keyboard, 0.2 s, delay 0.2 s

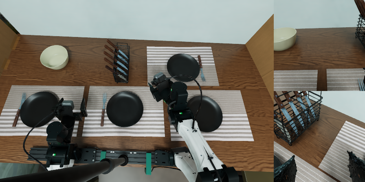R 96 663 322, -43 40 81, 83 -17 52, 57. L -300 689 231, -2 17 98, 100 7 1, 92. Camera 861, 1 92 38, 100 -1 0

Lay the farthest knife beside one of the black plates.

R> a14 r1 w17 k1 q3 x9
